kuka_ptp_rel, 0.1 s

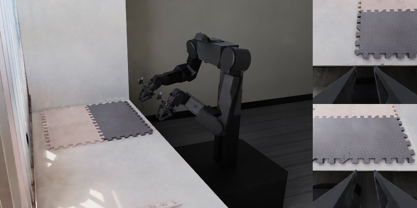R joints 19 47 5 -122 -41 -27 47, 443 -350 77, 70 0 -72, -1 -100 -1, 41. L joints 9 2 -59 105 -28 54 -86, 442 -24 76, 69 1 -72, -1 -100 -2, 42. Torso joints 187. Base. Camera 1088 1617 801, -34 -88 -34, -93 36 0

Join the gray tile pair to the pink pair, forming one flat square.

R: PTP_REL {A1 0.63, A2 0.23, A3 -0.52, A4 -0.75, A5 -0.01, A6 -0.08, A7 0.00}
R: GRIP(41.7)
L: PTP_REL {A1 0.00, A2 0.00, A3 0.00, A4 0.69, A5 -0.37, A6 -0.02, A7 -0.04}
L: GRIP(42.1)
